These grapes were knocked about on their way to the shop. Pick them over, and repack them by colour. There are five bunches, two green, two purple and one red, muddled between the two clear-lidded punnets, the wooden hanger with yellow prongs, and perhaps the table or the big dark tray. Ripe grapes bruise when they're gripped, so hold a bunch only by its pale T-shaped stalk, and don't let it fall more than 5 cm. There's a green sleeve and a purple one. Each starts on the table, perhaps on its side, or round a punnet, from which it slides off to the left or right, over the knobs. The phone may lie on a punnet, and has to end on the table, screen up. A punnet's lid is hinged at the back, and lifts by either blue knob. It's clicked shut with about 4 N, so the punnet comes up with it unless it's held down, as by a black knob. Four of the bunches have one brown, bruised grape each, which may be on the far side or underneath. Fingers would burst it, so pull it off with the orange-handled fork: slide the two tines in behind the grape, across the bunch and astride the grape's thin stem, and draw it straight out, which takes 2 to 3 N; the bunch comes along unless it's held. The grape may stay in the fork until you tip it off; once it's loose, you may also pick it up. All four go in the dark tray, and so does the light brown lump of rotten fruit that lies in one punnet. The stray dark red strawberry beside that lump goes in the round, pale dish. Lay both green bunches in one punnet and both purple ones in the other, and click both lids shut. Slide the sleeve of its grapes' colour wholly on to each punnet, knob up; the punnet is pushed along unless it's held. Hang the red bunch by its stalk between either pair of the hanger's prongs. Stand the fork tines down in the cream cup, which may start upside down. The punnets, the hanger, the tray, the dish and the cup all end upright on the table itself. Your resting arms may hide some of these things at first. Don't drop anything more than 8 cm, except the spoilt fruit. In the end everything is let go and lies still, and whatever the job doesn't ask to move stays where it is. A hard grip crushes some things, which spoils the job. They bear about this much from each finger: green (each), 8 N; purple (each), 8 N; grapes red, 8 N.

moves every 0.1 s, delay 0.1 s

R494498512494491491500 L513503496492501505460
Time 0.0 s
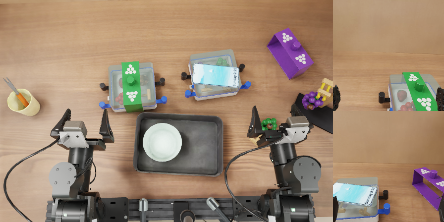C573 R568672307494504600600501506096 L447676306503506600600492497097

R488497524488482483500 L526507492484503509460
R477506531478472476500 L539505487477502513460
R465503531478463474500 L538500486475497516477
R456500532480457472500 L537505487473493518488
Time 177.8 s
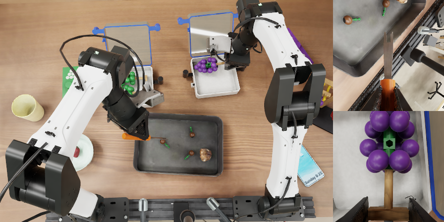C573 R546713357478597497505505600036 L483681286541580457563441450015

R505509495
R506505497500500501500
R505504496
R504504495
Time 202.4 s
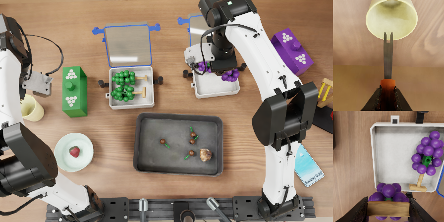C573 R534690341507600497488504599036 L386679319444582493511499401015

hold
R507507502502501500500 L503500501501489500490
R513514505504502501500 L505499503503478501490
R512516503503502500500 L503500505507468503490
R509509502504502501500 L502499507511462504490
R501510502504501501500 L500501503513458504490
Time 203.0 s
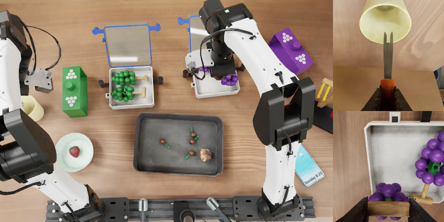C573 R536701342508600496489505599036 L387680317448582477536496407015

R495516498502501501500 L498503502514455503490
R484517496 L499508501514457503490
R476519495500501502500 L500513501513459503490
R475521494 L501527500509472502490
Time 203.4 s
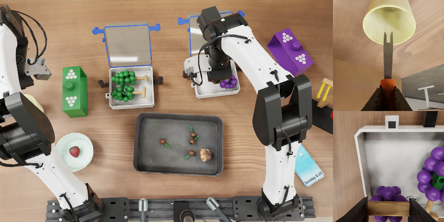C573 R533707341508600498488503599036 L387683316457583464570505429015

R477524495498502503500 L501540500505483501490
R483526494497502502500 L502542498502492499490
R486525495497503502500 L502540496499496498490
R494517496498502501500 L501534497499498497490
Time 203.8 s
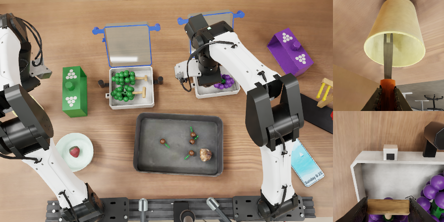C573 R528713341508600499487501599036 L387694317459583463578511439015

R501509498498501500500 L500530498499499497490
R503505498 L497519503500500498490
R502504498 L495510508501500499490
R500504498498500501524 L494503508500500499490
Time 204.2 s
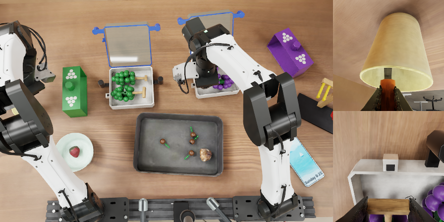C573 R527715341508600500487501599036 L386701318460583462579511439015

R500504498498500501524 L492499509
R500504498498500501512 L491497509
R500504498 L491498508
R498492502501501502500 L490499509
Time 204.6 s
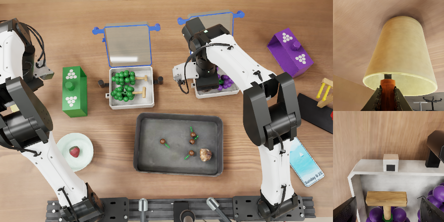C573 R527715341508600499487502599059 L384701322459584463579512440015

R497479507503501503500 L491499509
R497463508504502504500 L494499506
R496449511506502505500 L496499504500500501490
R504446525510516509492 L498499502
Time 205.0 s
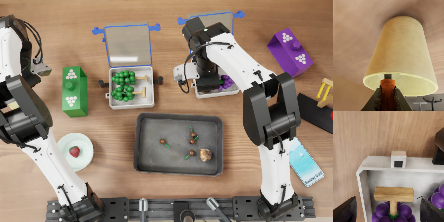C573 R528711339509600496487505599059 L382702324460584463579512440015

R513447536512529513492 L498499501
R521459547513543515484 L499499501500501501523
R523473552513549516484 L499499501500500500523
R520479550513552516484 L499499500500500500516
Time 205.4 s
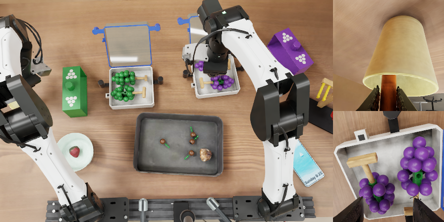C573 R535702352499600505521495598038 L382702324459583463579512440036

R518482548511553517486
R520482546510553517491 L502488504503501501500
R522479548511554517500 L505477507505502502500
R526478548512555515500 L508465509508501502500
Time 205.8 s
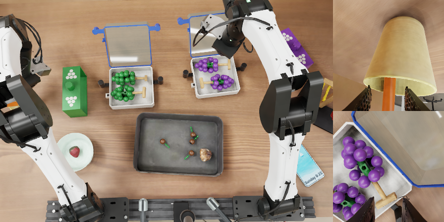C573 R544699367493598519568491573024 L382701324459583463579512440036

R528477548513556514500 L512455511510501502500
R527478546512554514500 L518442515515501503500
R527478544512553513500 L522432516518500503500
R513487525507535509500 L543450521523497502492
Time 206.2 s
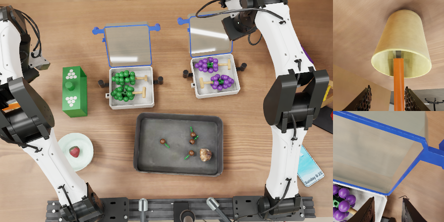C573 R552695382494594532596496529024 L385689327457584468578517439036

R498494507502518505500 L562474526526494500492
R494494500501508503500 L581494528526490496492
R497494501501504501500 L588504527525487492500
R497494501501503501500 L587504527526484490500
